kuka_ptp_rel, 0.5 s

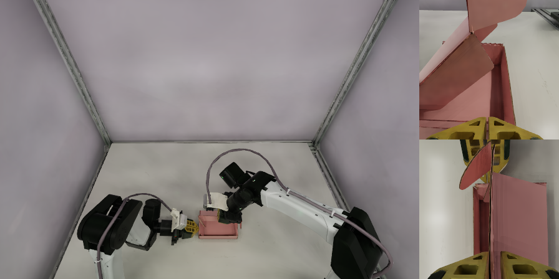R joints 41 100 80 -52 -20 -44, 256 -5 139, -1 45 -89, 100 -2 -2, 5. L joints -13 113 25 52 73 34, 248 83 51, 1 -98 -18, -100 -2 2, 0. Camera -73 42 861, 70 -2 -71, -1 -100 1

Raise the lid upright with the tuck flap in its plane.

R: PTP_REL {A1 -2.00, A2 3.17, A3 4.94, A4 -2.40, A5 -0.16, A6 -2.14}
R: GRIP(4.8)
L: PTP_REL {A1 -0.01, A2 -0.06, A3 -0.19, A4 -0.77, A5 -0.29, A6 0.05}
